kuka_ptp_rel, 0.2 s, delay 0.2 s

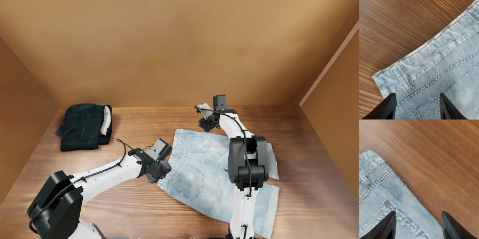R joints 2 122 96 -31 -19 -31, 529 -169 117, 50 35 -79, 63 -78 5, 42. L joints -40 95 61 -38 -3 -74, 274 29 90, 26 -16 -95, 53 -80 28, 40. Camera -41 -67 838, 64 2 -77, 1 -100 -3

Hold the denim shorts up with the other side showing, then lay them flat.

R: PTP_REL {A1 1.47, A2 7.47, A3 11.29, A4 -7.80, A5 -2.00, A6 -10.74}
R: GRIP(42.5)
L: PTP_REL {A1 -4.49, A2 5.03, A3 6.39, A4 -10.56, A5 -2.91, A6 -10.34}
L: GRIP(40.2)
